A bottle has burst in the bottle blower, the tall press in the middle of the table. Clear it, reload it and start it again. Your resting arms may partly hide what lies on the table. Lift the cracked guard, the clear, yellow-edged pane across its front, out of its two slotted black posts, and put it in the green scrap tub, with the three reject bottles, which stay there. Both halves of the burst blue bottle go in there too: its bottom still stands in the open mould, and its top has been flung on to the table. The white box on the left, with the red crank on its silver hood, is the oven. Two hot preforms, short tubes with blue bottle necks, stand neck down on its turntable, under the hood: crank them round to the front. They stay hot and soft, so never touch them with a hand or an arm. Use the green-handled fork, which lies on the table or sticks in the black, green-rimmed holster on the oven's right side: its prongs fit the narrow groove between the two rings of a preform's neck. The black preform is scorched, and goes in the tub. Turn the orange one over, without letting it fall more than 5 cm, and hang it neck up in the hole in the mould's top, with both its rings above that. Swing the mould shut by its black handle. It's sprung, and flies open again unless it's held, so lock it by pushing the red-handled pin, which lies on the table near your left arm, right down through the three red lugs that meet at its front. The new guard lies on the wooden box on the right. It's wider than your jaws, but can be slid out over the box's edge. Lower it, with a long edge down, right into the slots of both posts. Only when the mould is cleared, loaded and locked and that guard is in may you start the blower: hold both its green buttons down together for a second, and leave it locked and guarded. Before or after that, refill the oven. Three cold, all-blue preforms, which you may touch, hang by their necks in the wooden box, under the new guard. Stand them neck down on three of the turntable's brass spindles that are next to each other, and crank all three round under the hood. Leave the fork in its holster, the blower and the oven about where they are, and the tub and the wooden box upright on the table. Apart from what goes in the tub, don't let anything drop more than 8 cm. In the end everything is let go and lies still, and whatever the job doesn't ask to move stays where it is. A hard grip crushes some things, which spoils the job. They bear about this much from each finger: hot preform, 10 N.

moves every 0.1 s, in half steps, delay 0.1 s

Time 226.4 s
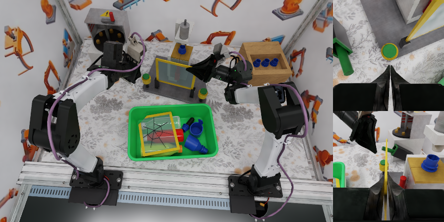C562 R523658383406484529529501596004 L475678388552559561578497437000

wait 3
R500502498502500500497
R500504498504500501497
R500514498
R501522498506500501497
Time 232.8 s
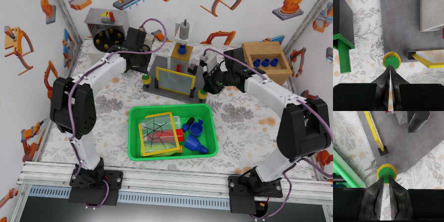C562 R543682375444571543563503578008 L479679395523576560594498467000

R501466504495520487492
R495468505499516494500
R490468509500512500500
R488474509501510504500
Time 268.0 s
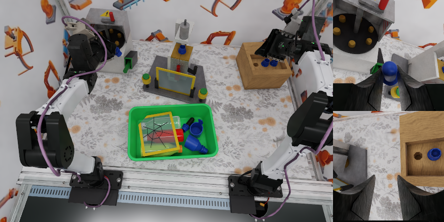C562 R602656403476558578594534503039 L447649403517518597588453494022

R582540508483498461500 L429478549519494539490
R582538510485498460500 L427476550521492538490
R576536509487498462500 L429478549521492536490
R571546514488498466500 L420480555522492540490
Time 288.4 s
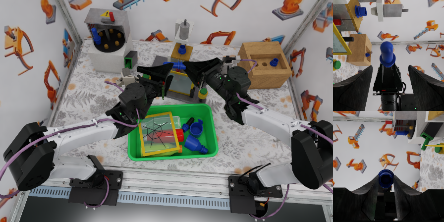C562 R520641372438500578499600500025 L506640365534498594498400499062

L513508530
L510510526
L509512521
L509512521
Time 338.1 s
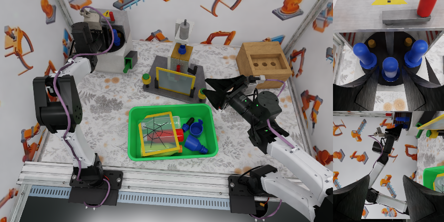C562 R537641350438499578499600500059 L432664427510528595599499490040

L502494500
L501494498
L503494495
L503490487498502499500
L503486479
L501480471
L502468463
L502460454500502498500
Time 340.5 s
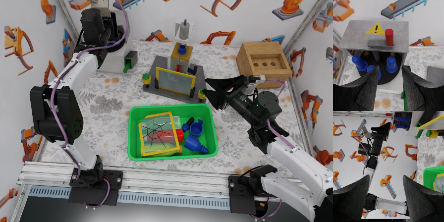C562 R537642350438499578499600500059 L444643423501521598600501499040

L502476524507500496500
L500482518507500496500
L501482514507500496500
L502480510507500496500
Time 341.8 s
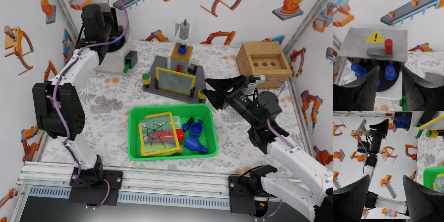C562 R537642350438499578499600500059 L444641427501518598600499499040

L500498500
L500498500
hold
hold
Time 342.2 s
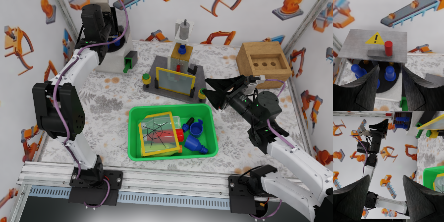C562 R537642350438499578499600500059 L444640427501517599600499499040

hold
L499506506
L499512513496500501500
L499516529
L497518540494502501500
L497518530494500501500
L493518524494500501500
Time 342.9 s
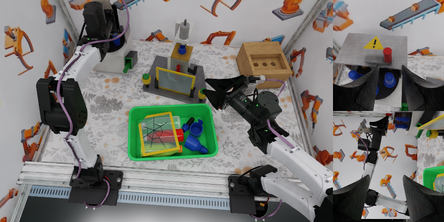C562 R537642350438499578499600500059 L445641433501516599600499499040

L492516520494500501500
L491512523
L490516521494500501500
L491520516492500502500
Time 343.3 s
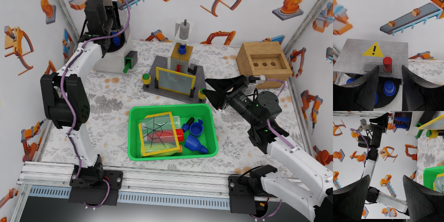C562 R537642350438499578499600500059 L445640436500515599600499500040

L494522510492500502500
L494520510492500502500
L494520510492500502500
L493516514494500501500
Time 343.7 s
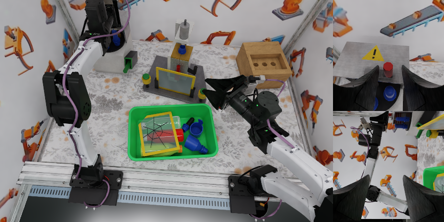C562 R537642350438499578499600500059 L445640439500514599600499500040

L492520508492500502500
L493522504490500502500
L491522498490500502500
L493520497490500502500
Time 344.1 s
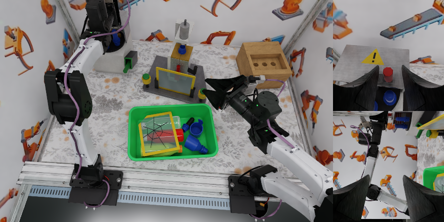C562 R537642350438499578499600500059 L445640441500513599600499500040

L493522497490500502500
L493522497490500502500
L493522497492500502500
L495518497494502501500
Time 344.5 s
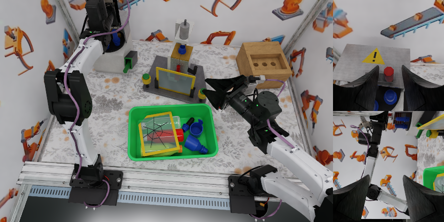C562 R537642350438499578499600500059 L444641440500516599600499501040

L500512498
L502508500
L504506499
L504506499
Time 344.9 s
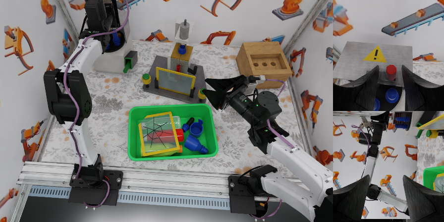C562 R537642350438499578499600500059 L443642440500517599600499500040

L502504500
L502504500
L502504500
L500504500
L500504500
L500504500
L500504500
L500504500
L500504500
L500504500
L500498498500500500467
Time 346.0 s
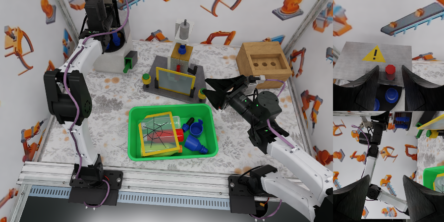C562 R537642350438499578499600500059 L444642440501517599600499500040

L500492498502500500467
L501488494504500499481
L498486490504500499492
L494486481504500499492
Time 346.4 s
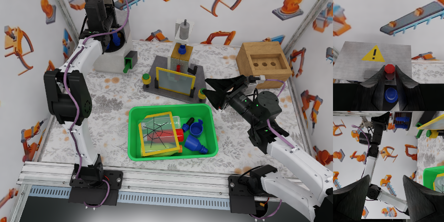C562 R537642350438499578499600500059 L444642440501517599600499499016

L491486469504502499492
L484488458
L479488452
L473490453
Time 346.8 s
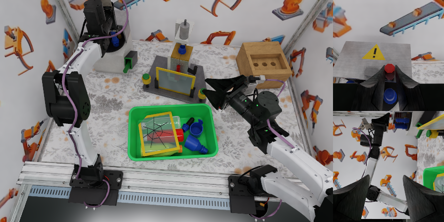C562 R537642350438499578499600500059 L443642437503514599600500497016

L469490456
L466492461496496499490
L465494463496496499490
L463494465494496499490
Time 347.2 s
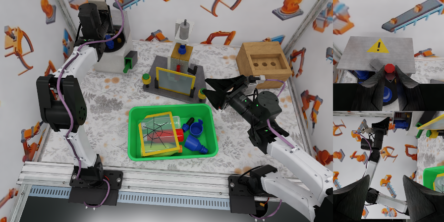C562 R537642350438499578499600500059 L441642433505514599600500496016

L459496466494494499490
L460498468494494499490
L458500471494494499490
L455502473494494499490
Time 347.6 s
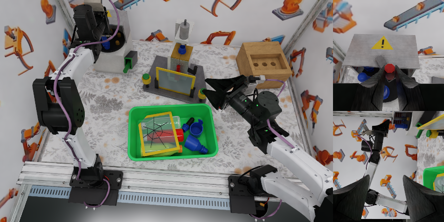C562 R537642350438499578499600500059 L438642431505514599600499495016

L456502477494494499490
L455506482492494500490
L453510484492492500490
L450512489492492500490
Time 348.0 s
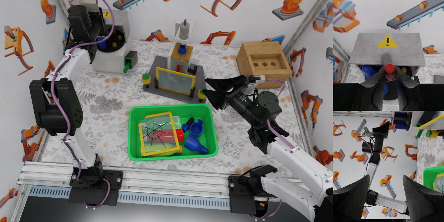C562 R537642350438499578499600500059 L435642430507514599600499493016

L447514492489490498490
L447514500489490498490
L448514506489490498490
L446514515487488499490
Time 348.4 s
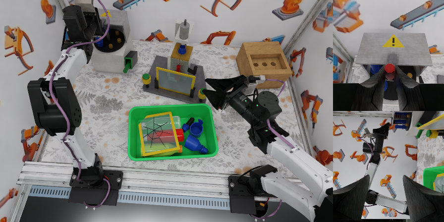C562 R537642350438499578499600500059 L431642431507514599600499493016

L448516524487488499490
L458514530489490498490
L468514532490490500490
L479514525490492500490
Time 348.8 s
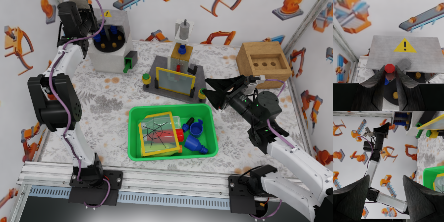C562 R537642350438499578499600500059 L425642435504515599600499496016

L487514522490494500490
L492512518492494500490
L494510518492494500490
L496510517492494500490
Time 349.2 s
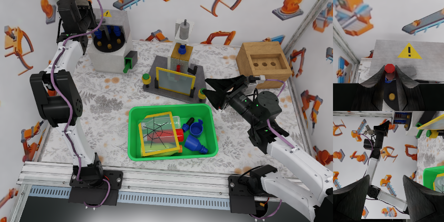C562 R537642350438499578499600500059 L423642439503515599600499497016

L498504517494496499490
L500500516496496499490
L498500511496496499490
L499500506496496499490
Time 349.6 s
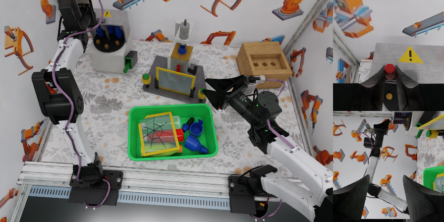C562 R537642350438499578499600500059 L423642442503515599600499497016

L499500502496496501490
L499500502496496499490
L499500502496496499536
L499500502496496501536
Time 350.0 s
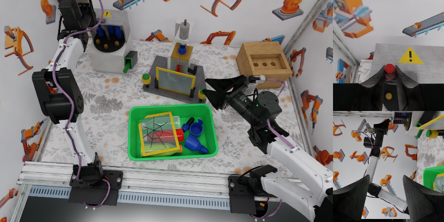C562 R537642350438499578499600500059 L423642442503516599600499497020

L498498500498496500527
L498486500
L498482499
L500482500
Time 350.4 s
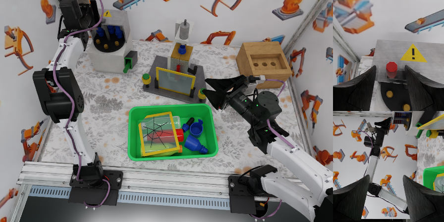C562 R537642350438499578499600500059 L422644442501520598600499499051

L500484500
L502484500
L502484500
L501484498
L503484497
L503478487
L503470477502500500500
L504460464
L505448452504502499500
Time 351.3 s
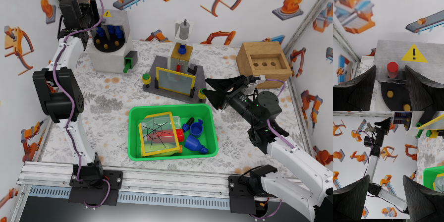C562 R537642350438499578499600500059 L422644442500520598600499500051

L506446429
L506456412504502499500
L508476402498504499500
L507488398
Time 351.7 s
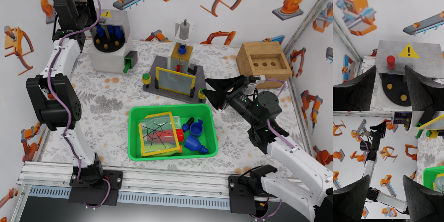C562 R537642350438499578499600500059 L423636433500517599600500500051

L505492398496504499500
L503496397494504499500
L500498422496504499500
L499500424496504499506
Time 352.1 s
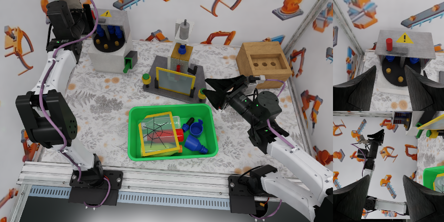C562 R537642350438499578499600500059 L424632419500516599600500500051

L499510426494504499506
L501518426491504498500
L501512432494504499500
L501510444494504499500
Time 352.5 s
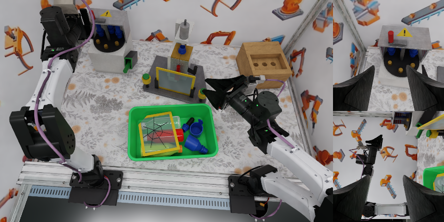C562 R537642350438499578499600500059 L423630410499515599600500501057

L501516452494504499500
L503522458491504498500
L501526461489504498500
L502524463491504498500
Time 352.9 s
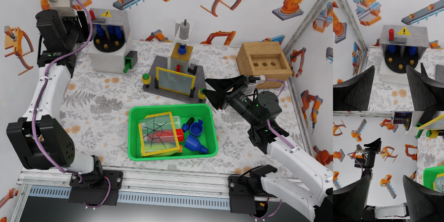C562 R537642350438499578499600500059 L423628405498514599600500502057

L502522463491504498500
L502522463491506498500
L502522465494506499500
L503524470494506499500
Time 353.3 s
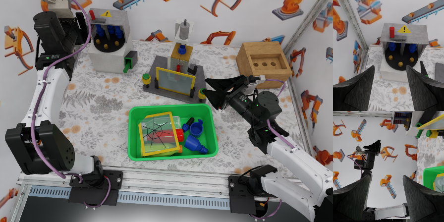C562 R537642350438499578499600500059 L423627402498514599600500502057

L505526476491506498500
L504524483493506497500
L504524483491506498500
L503522485494504499500
L503522485494504499500
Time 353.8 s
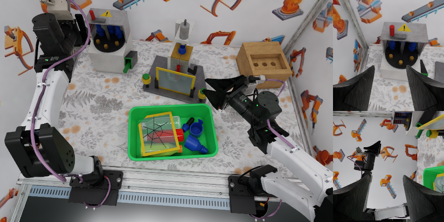C562 R537642350438499578499600500059 L423627400498515599600500502057

L503520485494504499500
L502512489
L503506495
L501504498
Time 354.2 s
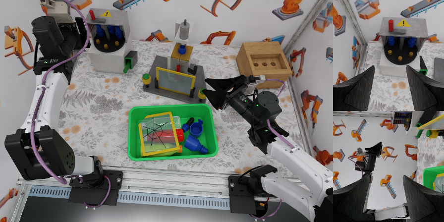C562 R537642350438499578499600500059 L423629398500517598600499500057

L502504500
hold
hold
hold
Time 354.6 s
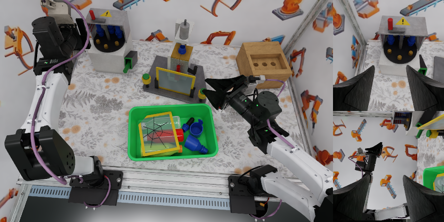C562 R537642350438499578499600500059 L423630398501518598600499500057

hold
hold
hold
hold
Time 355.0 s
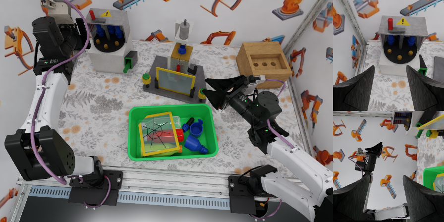C562 R537642350438499578499600500059 L423630398501518598600499500057

hold
hold
hold
hold
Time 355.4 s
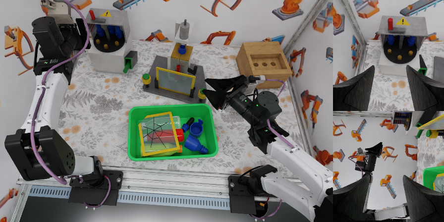C562 R537642350438499578499600500059 L423630398501518598600499500057

hold
hold
hold
hold
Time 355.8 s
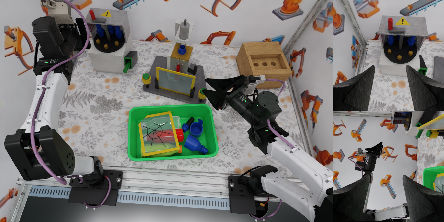C562 R537642350438499578499600500059 L423630398501518598600499500057

done
